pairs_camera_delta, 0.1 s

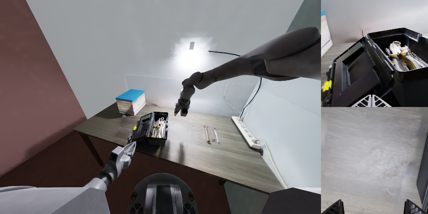R 172 71 801, 3 55 84, -100 -5 7, 71. L -178 251 614, 25 -23 94, 94 27 -19, 0. Base. Camera 652, 1 -86 -51

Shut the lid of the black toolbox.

R: position x=+0 y=+0 z=+0 grip=+2 | L: position x=+0 y=+16 z=+18 rotation rx=-0.2 ry=+0.0 rz=+0.0 | base forward=+0 left=+0 turn_left=+0.0
